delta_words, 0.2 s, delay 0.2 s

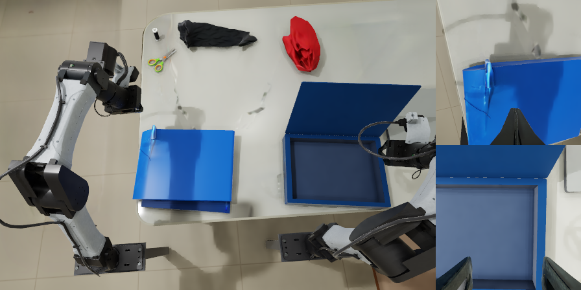R 479 735 241, 0 92 39, 100 1 -3, 56. L -247 728 380, 30 94 15, 95 -30 -3, 0. Camera 952, -2 94 34, 100 2 0

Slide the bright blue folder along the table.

R right 29 down 40 away 3 tipaway 1 ccw 1 close 1 L right 49 down 37 away 22 tipnear 6 cw 2 tipright 6
